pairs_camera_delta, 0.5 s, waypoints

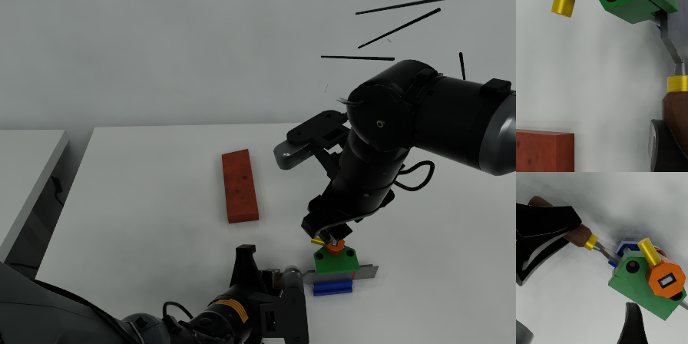R 105 65 500, -6 57 82, 79 -48 39, 47. L 22 164 581, 43 -9 90, 9 99 5, 21. Camera 580, -5 -67 -74

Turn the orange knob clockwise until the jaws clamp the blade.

R: position x=+0 y=-6 z=+3 rotation rx=+1.6 ry=-14.0 rz=-20.6 grip=-1 | L: position x=+0 y=+0 z=+0 rotation rx=+0.0 ry=+0.0 rz=-0.1 grip=-21
